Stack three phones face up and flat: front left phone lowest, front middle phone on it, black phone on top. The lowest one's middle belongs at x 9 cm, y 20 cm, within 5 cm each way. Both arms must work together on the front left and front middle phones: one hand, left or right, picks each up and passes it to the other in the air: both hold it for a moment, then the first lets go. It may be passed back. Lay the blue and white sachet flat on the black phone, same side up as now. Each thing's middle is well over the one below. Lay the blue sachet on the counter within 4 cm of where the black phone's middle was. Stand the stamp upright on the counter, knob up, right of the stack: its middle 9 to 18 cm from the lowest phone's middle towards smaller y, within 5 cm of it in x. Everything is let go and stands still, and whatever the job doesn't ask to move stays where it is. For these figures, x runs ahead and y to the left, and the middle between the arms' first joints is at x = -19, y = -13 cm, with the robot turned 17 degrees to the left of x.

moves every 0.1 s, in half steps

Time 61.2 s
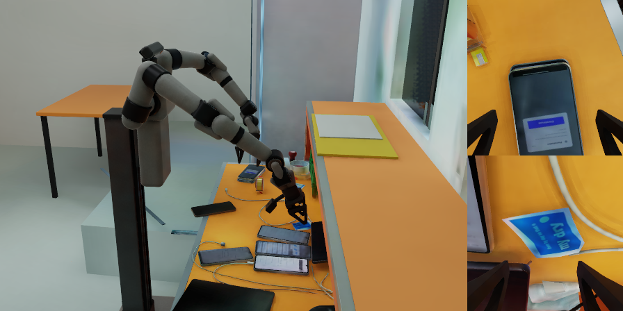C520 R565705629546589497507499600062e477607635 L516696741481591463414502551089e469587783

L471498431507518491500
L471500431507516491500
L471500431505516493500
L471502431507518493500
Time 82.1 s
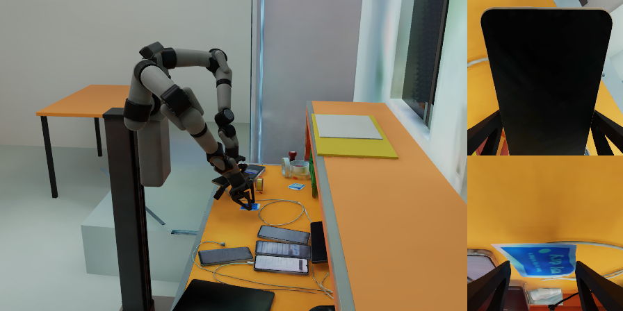C520 R516702651549586489523500597059e455591612 L498696706498600502426498567078e481582761

R433502533502512500500 L539494568498476498490
R462502520500508500500 L527496545500484498490
R467502516500506498500 L527498545500486498490
R454504517500506496500e489520487 L532498551498482498490
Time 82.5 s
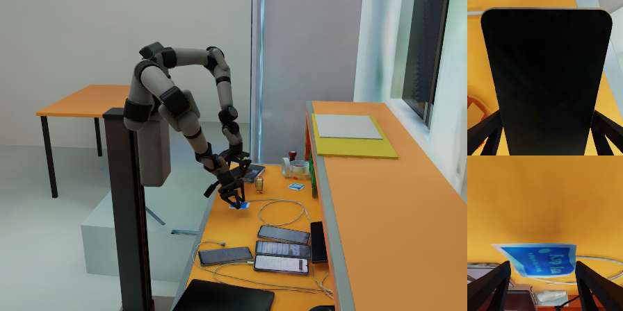C520 R506703655549586485528500596059e454593611 L502696716497600501419497558078e477580767

R429512532e486530483 L540498570500476496490
R456510517 L531500549500484496490
R465512510 L523504542500488498490
R461512514 L530508551498488498490
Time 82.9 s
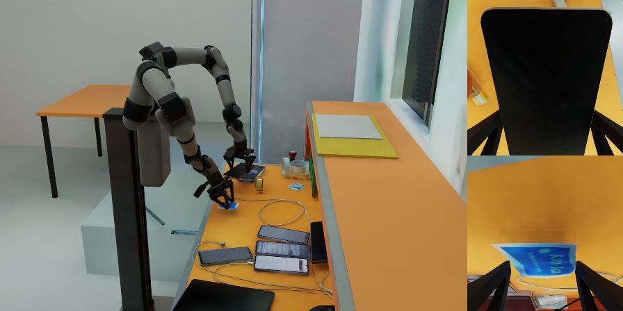C520 R496705658549586485530500595059e452597609 L508697726498600501413498549078e474580772

R438522521e491540489 L539508566500484498490
R456520523e489542487 L544512572500486498490
R483514510 L539518566500490498490
R500510500 L533520561502494500490
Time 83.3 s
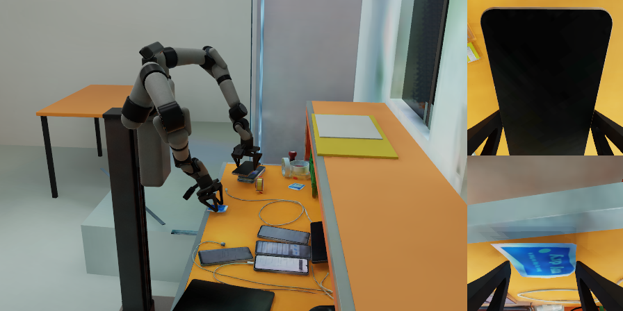C520 R487709662547587486529500596059e451603607 L515699739499600500409499541078e472581776

R506504499 L523514542
Re485518488 L518512534500498500490
R506498503e480516486 L519512530500496498490
L524512534
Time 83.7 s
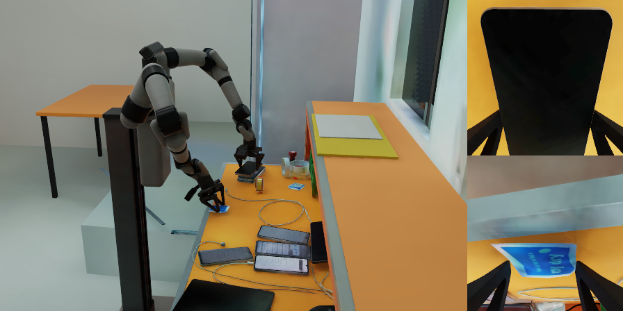C520 R488710662549586485529500596059e450606606 L518702746498600501408498539078e472583777

L521510524
R504496502 L518506516
R504496500 L516504514500498498490
R504496502e483510490 L515502512
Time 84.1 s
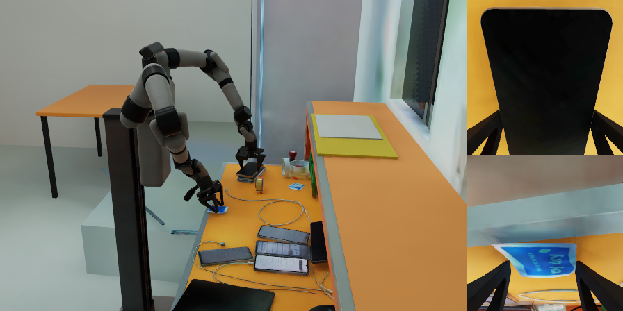C520 R488710662549586486529500596059e449606606 L519704749498600501407498538078e473585778

R504498500e483512488 L513504509
R498502496 L509506505
R494504497 L510506503
L510508501
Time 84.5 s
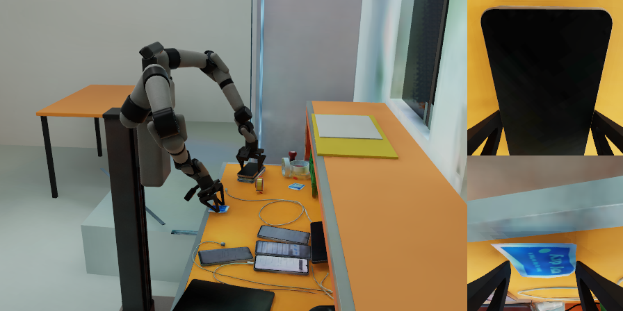C520 R488710662549586486529499596059e447607605 L520706750498600501407497537078e473586778

L510506503
L510502501
Re491508495 L512498497
Re491508495 L512498499
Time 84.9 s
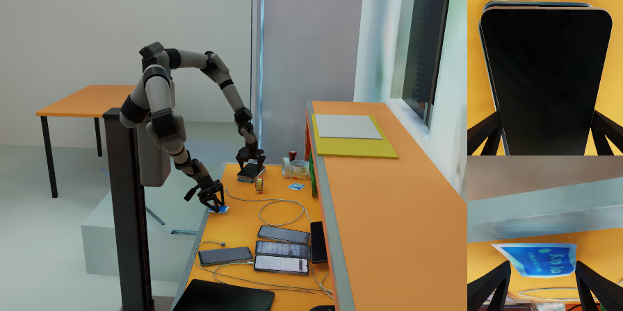C520 R488710662549586485529500596059e447608604 L520707751497600501407497537078e473587778

L512498499
L508498499
L504498498
hold
hold
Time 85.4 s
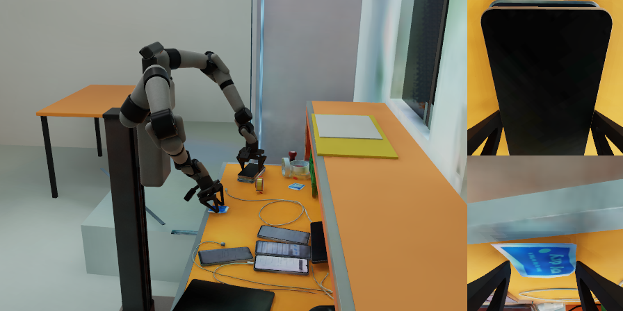C520 R488710661548586485529500596059e446608604 L521707750498600501407498537078e473587778

hold
R502498502500502500515 L502500500500500500514
R500500502500502500515 L502500500500500500514
R500500502500500500510 L500500500500500500513
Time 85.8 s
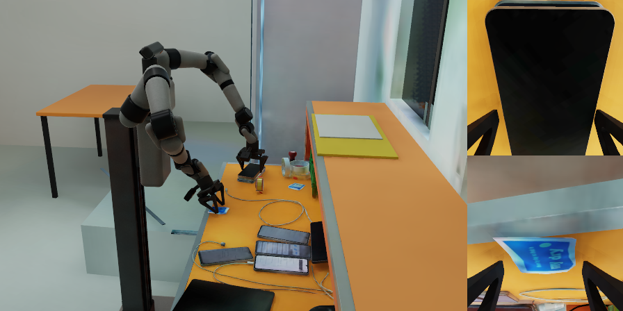C520 R488710661548586485530500595072e446608604 L521706750499600501407499537087e473587778

hold
L496502502
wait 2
R500480498 L498480500
R500460498 L498460500
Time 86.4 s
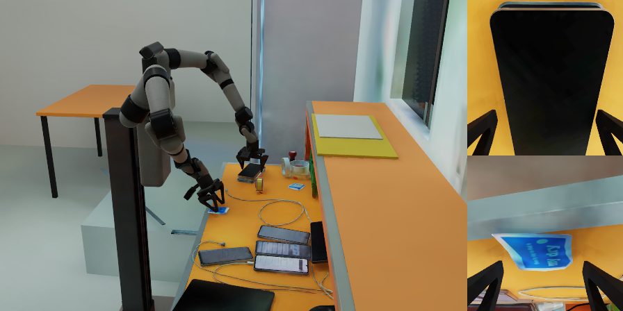C520 R488709662548586485530500596073e446608604 L522706750499600501407499538089e473586778

R502438496 L500422500
R499430494 L499398506
R499456494 L498430504
R501486492 L500474502
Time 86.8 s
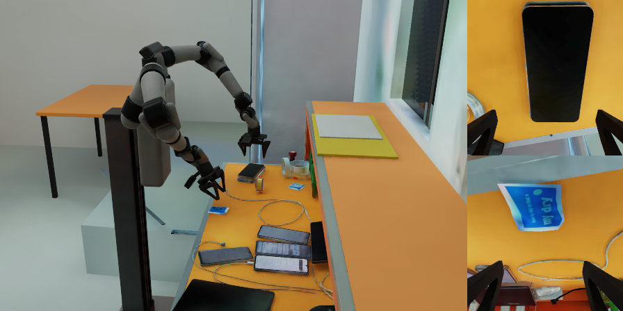C520 R489696663550585486529499596073e441598602 L524689750502600501408502538089e466576779

R495504492 L488506503
R496504496 L486506501
R496504496 L488504499
R496504496 L490504499
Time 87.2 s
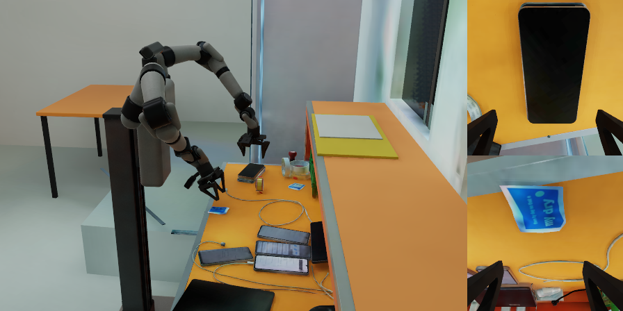C520 R488697662549586486529499596073e441598602 L523689750501600501407501538089e466576779

L494502501
L496502500
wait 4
L511502491502516496500
L524504479503530492500
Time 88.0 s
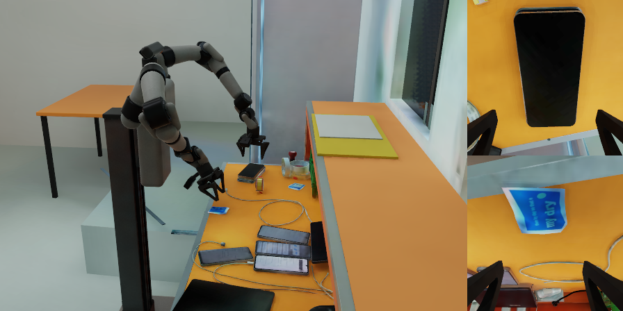C520 R488697662549586486529499596073e441598602 L522690749500600501410500543089e467576779

L535504474505540487500
L539502474504540485500
L537502474504538485500
L538504476503538486500
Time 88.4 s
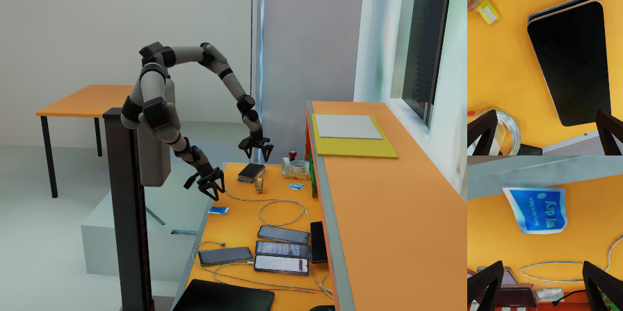C520 R488697662549586486529499596073e441598602 L529691744509600503425505566089e471577775

L537504474503540486500
L538504476505538487500
L535504472505540487500
L537502470503540486500
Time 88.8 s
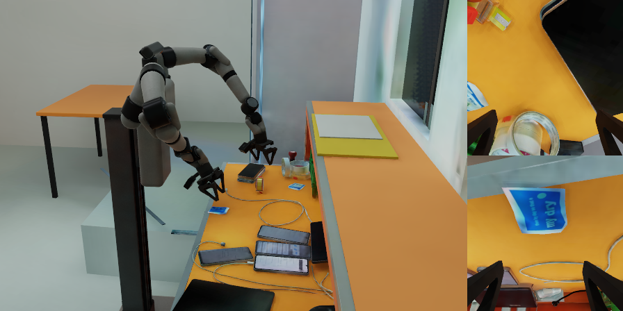C520 R488697662549586486529499596073e441598602 L535692739517598502446508584089e474579771

L537502472503540488500
L535504474503538488500
L535504470503538488500
L535502468503540488500
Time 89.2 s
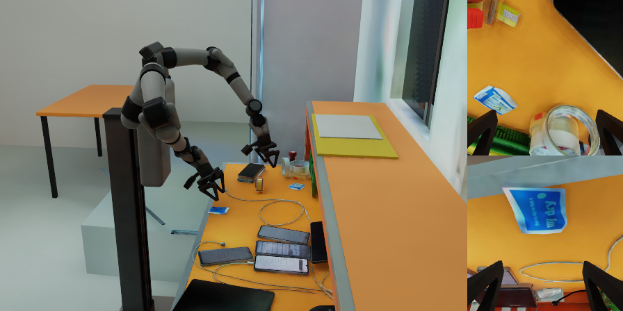C520 R488697662549586486529499596073e441598602 L541693734525597499471508595089e478581767

L535502470503540488500
L535502470503540488500
L533506470503540488500
L533508470503540488500
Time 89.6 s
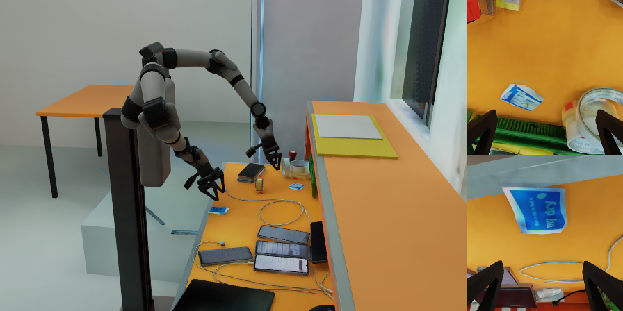C520 R488697662549586486529499596073e441598602 L548694729532595494499507600089e481584762

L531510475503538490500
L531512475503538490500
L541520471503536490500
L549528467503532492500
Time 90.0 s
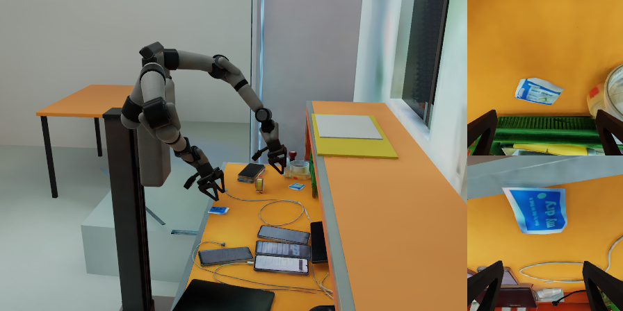C520 R488697662549586486529499596073e441598602 L556697725536592488524503597089e485589756

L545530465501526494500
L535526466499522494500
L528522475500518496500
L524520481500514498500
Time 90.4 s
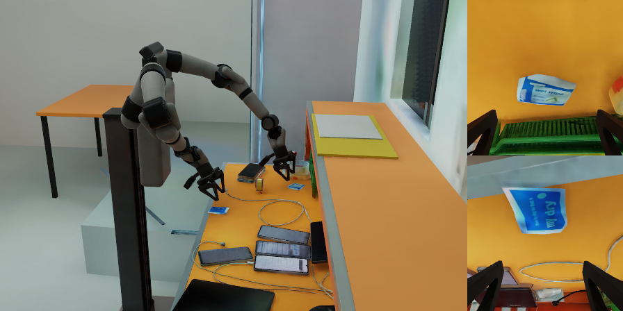C520 R488697662549586486529499596073e441598602 L563702721538591485536500593089e488597749

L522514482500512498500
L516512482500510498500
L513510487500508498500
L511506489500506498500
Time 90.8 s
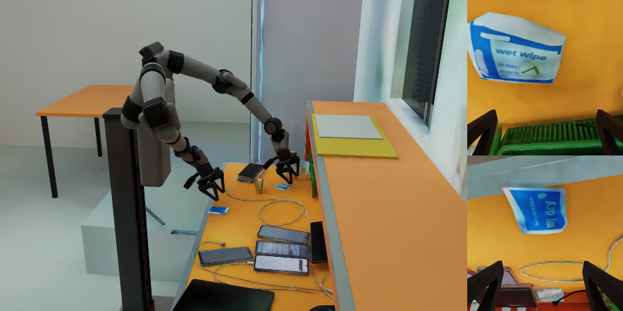C520 R488697662549586486529499596073e441598602 L566705719538591484541499591089e490602745

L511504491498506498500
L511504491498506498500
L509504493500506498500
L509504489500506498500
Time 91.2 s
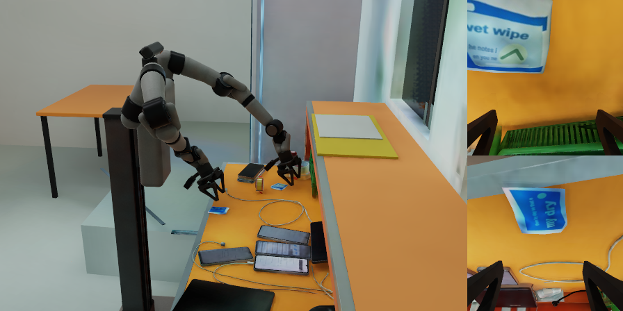C520 R488697662549586486529499596073e441598602 L568706719538591483543499590089e490604743

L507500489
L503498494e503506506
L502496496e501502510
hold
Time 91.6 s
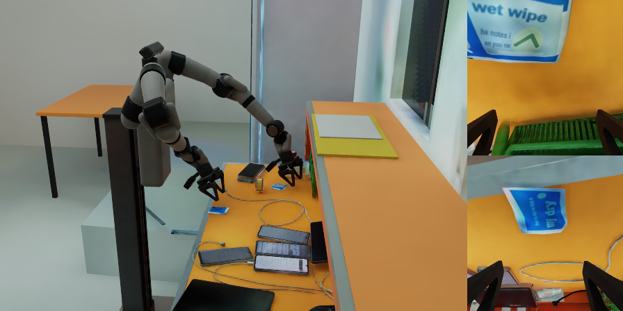C520 R488697662549586486529499596073e441598602 L569706715539590480545500589090e490605743

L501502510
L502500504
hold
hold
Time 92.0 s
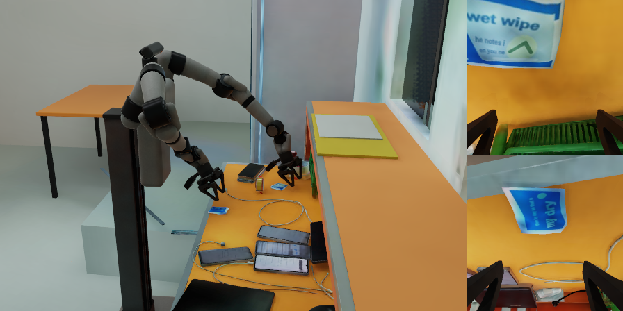C520 R488697662549586486529499596073e441598602 L568706717538590481546499589090e490605743

hold
hold
L476500503505498512500
L454502503510496523500
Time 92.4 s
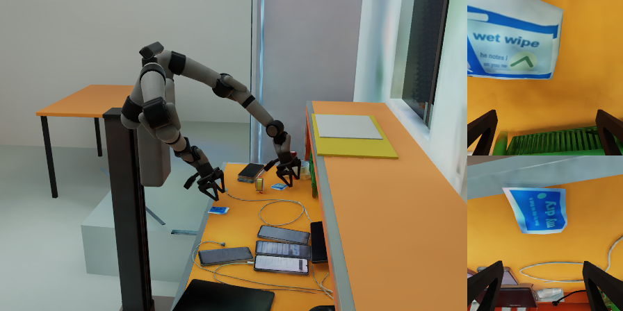C520 R488697662549586486529499596073e441598602 L565708718533593484545499589090e490605743

L468498497506498515500
L477494496505498512500
L465498496508496515500
L463498496508496517500
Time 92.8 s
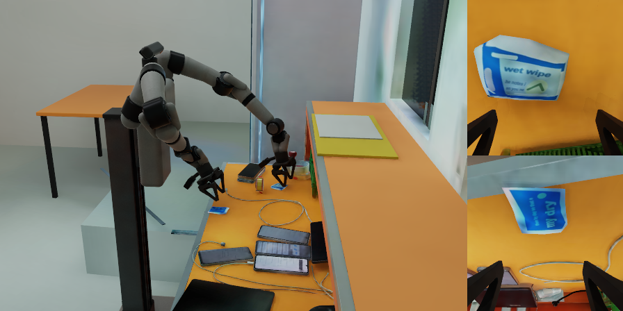C520 R488697662549586486529499596073e441598602 L559708720524597490543499590090e490603743

L481496492503498510500
L487498495503498508500
L486498499503498508500
L484498498503498508500
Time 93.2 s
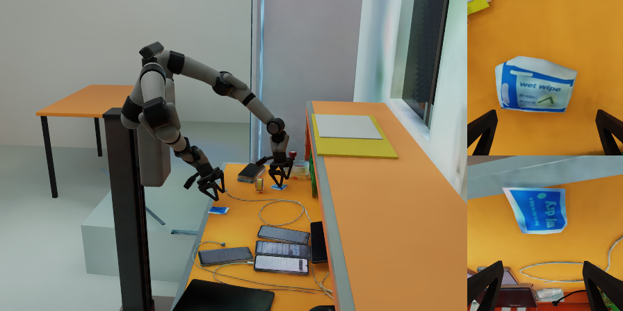C520 R488697662549586486529499596073e441598602 L554708719516598493542499591090e490603742

L485498496503498506500
L489496495503498506500
L489496493
L489498491500498504500
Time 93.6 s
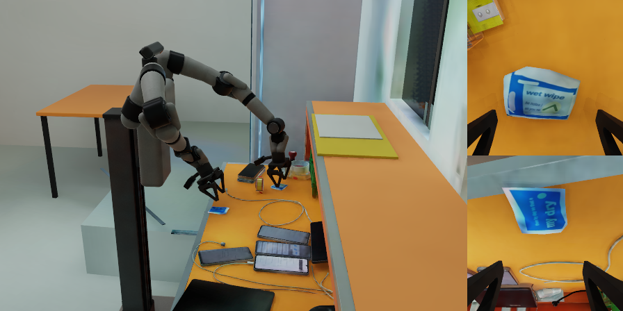C520 R488697662549586486529499596073e441598602 L552708719512599495542499591090e490603741

L489496495503498506500
L494498499
L501498494
L501498494
